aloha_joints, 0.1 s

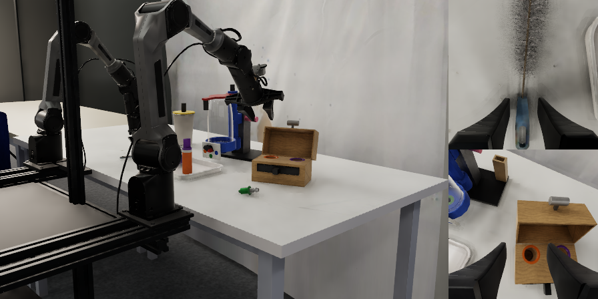R joints 3 90 -61 10 26 -24, 412 -207 181, 64 18 -75, 40 -91 13, 50. L joints -7 101 -49 -19 41 25, 285 236 21, 2 -18 -98, -25 -95 17, 35. Camera -523 -1103 349, 65 73 -20, 75 -66 0
[-0.125, 1.768, -0.848, -0.337, 0.713, 0.431, 0.35, 0.055, 1.564, -1.066, 0.177, 0.445, -0.425, 0.50]

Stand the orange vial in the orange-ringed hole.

[-0.125, 1.774, -0.848, -0.337, 0.699, 0.431, 0.36, 0.134, 1.436, -0.832, 0.094, 0.217, -0.332, 0.50]
